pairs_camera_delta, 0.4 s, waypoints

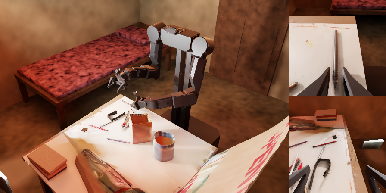R -225 -58 1992, -63 69 -36, -73 -36 58, 100. L -88 65 2101, -64 16 75, 64 -43 64, 23. Camera 1255, 0 -83 -56

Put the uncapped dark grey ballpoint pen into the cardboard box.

R: grip=-1 | L: position x=+2 y=+10 z=+4 rotation rx=-0.3 ry=+0.0 rz=-0.5 grip=+1
